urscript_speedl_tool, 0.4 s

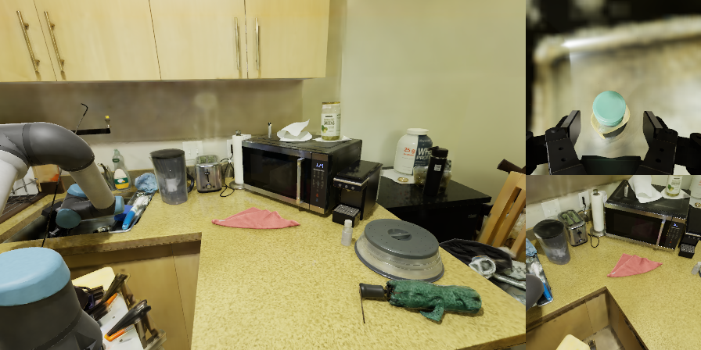R -941 618 933, -57 82 -1, 0 2 100, 58. Camera 542, -1 33 94, 100 2 0

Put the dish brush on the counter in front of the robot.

speedl(in_tool([-0.006, 0.023, -0.216, -0.06, 0.18, 0.58]), a=5)
rq_move(81)
